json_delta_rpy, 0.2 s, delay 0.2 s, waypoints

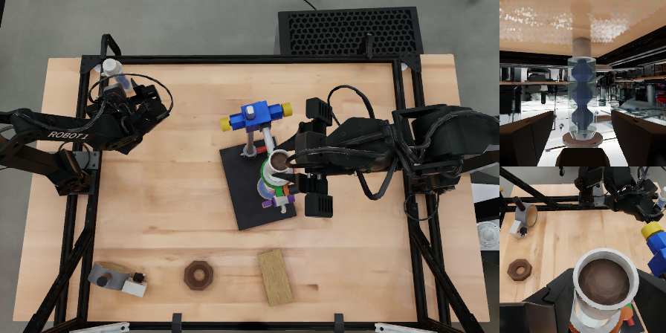R -30 -50 384, 6 78 -62, 100 -4 4, 38. L 248 346 90, 88 32 -34, -34 94 1, 57. Camera -160 -3 949, 21 1 -98, 0 -100 -1

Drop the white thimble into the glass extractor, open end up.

{"right": {"position": {"x": -2.0, "y": -1.1, "z": -3.1}, "rotation": {"roll": 0.4, "pitch": 0.0, "yaw": 0.0}, "grip": 0.00}, "left": {"position": {"x": 0.5, "y": 0.1, "z": 0.6}, "rotation": {"roll": 0.2, "pitch": 0.0, "yaw": 0.0}, "grip": 0.74}}
